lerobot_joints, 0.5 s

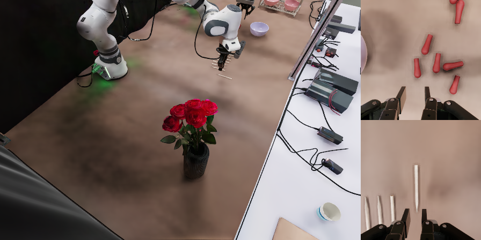R joints 14 35 15 -102 -13 136 31, 578 -214 68, 0 0 -100, 9 -100 0, 21. L joints 34 19 -48 -137 26 148 52, 482 397 70, -1 0 -100, -100 -7 1, 32. Camera 847 -1140 869, -29 48 -83, 86 51 0
{"right_j1.pos": 14.0, "right_j2.pos": 35.1, "right_j3.pos": 15.2, "right_j4.pos": -102.1, "right_j5.pos": -12.9, "right_j6.pos": 135.8, "right_j7.pos": 31.2, "right_grip.pos": 24, "left_j1.pos": 34.0, "left_j2.pos": 19.2, "left_j3.pos": -48.3, "left_j4.pos": -136.6, "left_j5.pos": 26.1, "left_j6.pos": 147.8, "left_j7.pos": 51.9, "left_grip.pos": 36}

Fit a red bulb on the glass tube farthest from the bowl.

{"right_j1.pos": 14.1, "right_j2.pos": 39.0, "right_j3.pos": 14.9, "right_j4.pos": -97.2, "right_j5.pos": -13.2, "right_j6.pos": 134.8, "right_j7.pos": 30.6, "right_grip.pos": 24, "left_j1.pos": 29.5, "left_j2.pos": 21.4, "left_j3.pos": -44.9, "left_j4.pos": -135.5, "left_j5.pos": 28.9, "left_j6.pos": 148.9, "left_j7.pos": 45.1, "left_grip.pos": 36}
